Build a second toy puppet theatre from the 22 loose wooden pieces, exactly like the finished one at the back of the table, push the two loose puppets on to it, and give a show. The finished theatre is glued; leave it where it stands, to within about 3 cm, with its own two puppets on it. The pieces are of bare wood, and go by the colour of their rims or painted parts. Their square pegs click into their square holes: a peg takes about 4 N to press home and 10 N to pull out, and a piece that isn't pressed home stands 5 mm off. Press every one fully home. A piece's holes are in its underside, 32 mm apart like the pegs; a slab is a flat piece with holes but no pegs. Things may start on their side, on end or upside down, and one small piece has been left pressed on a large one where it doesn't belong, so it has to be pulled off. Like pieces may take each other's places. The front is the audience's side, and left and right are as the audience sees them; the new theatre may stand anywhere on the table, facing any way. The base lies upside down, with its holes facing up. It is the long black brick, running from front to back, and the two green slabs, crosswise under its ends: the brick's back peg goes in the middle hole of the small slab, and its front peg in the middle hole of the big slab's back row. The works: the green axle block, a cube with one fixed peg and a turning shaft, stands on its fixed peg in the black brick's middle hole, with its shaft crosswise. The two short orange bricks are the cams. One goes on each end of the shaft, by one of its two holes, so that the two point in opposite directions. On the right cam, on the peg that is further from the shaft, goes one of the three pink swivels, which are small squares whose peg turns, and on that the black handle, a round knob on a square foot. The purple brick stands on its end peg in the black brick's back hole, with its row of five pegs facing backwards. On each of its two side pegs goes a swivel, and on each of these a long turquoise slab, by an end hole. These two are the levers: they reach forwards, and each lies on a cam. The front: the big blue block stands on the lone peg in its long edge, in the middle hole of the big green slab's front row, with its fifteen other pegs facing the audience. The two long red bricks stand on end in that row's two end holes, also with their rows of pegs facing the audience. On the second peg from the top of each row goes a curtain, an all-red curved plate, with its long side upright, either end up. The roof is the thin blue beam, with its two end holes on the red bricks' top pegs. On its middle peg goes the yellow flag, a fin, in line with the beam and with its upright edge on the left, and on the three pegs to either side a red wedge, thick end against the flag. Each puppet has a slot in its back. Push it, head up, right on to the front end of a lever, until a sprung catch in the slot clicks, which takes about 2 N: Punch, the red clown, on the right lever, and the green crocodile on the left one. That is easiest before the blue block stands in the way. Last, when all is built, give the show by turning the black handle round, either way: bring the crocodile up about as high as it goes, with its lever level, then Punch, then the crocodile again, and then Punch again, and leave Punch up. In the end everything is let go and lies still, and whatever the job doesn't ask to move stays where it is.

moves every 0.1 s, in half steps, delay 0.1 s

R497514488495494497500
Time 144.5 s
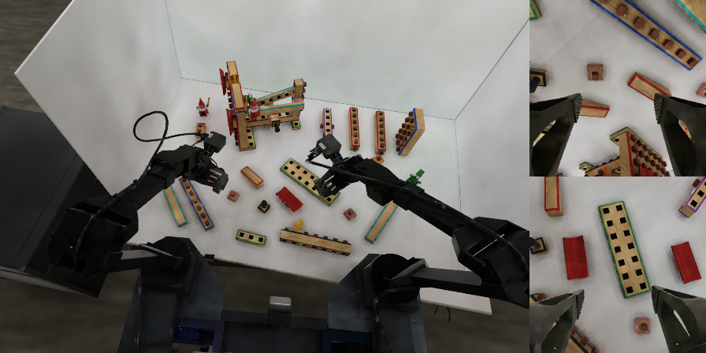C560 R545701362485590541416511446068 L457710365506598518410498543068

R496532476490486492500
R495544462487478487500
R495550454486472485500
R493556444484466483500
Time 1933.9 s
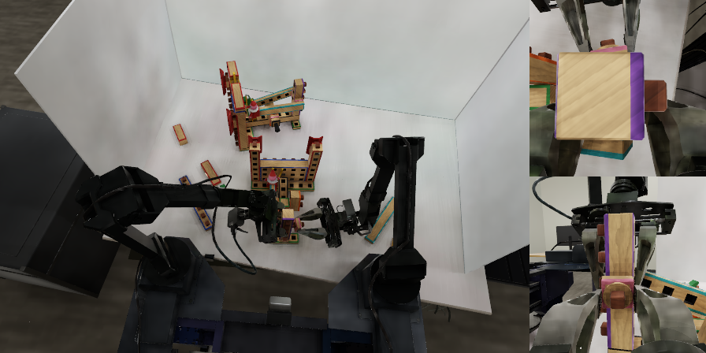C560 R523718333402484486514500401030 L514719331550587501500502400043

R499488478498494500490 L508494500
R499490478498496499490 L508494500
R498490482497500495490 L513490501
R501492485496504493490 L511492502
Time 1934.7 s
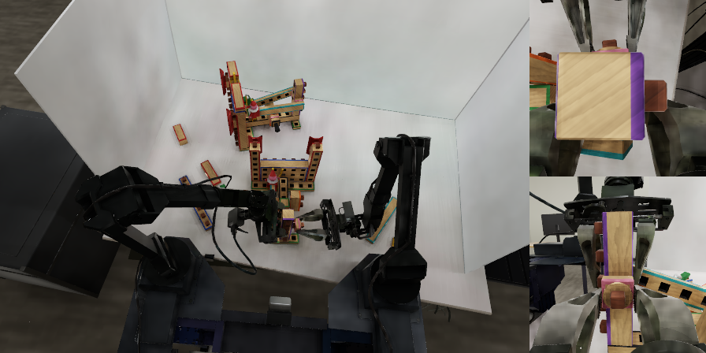C560 R523717332400492494506500400030 L514719331550587501500501400043

R497496488498506490490 L511492502
R496496491498506492490 L509492502
R494498493498506492490 L509492502
R493500497500506492490 L508494500
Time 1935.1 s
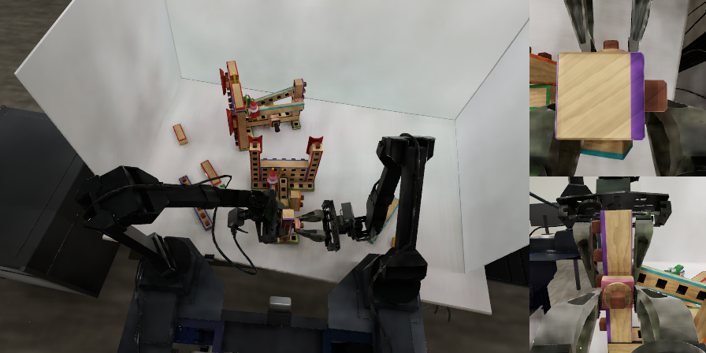C560 R523717332400499500500499400030 L514719331550587501500501400043

R492500494 L511490502
R492498492 L513490501
R491500490498496500490 L515488501501502496490
R490500492 L517486502503502495490
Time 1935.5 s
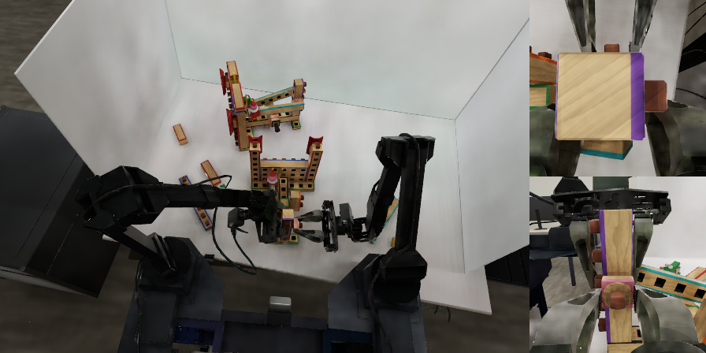C560 R522717332400502503497499400030 L514719331550587501500501400043

R491500490 L516486500503502495490
R489500488 L521484501503502493490
R490500492 L519484502503502493490
R489500488499494502490 L519486502503502495490
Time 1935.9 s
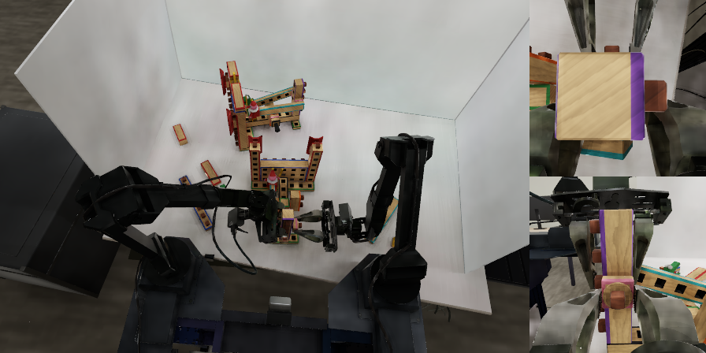C560 R522717332400502503497500400030 L514719331550587501500501400043

R491500488499494502490 L518484500503502495490
R491500488498494500490 L521484501501502494490
R494500491499494502490 L517486502
R496500491 L515488501501500496490
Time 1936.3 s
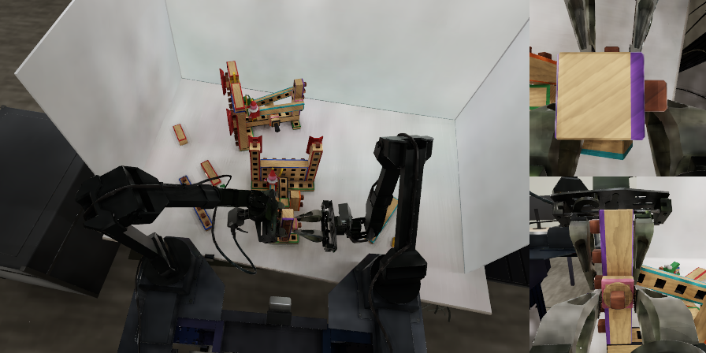C560 R521717332400502503497500400030 L514719331550587501500501400043

R497502495498496500490 L511490502
R496500493 L508492500
R497500495 L508492500500500498490
R499500494497498503490 L504496501
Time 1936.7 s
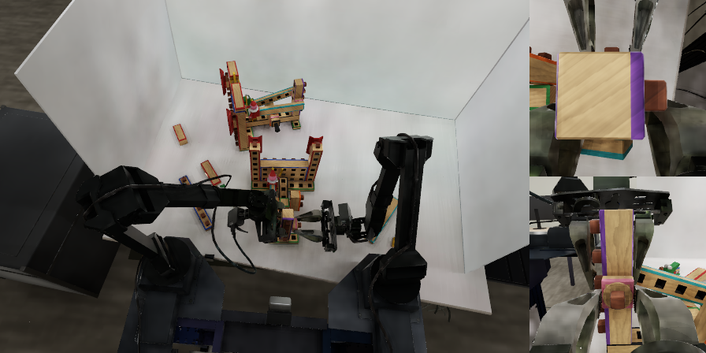C560 R521717332400502503497500400030 L514719331550587501500501400043

R500500498 L500498502500500500490
hold
hold
L504496499
L502496500
hold
R499502496 L502496500
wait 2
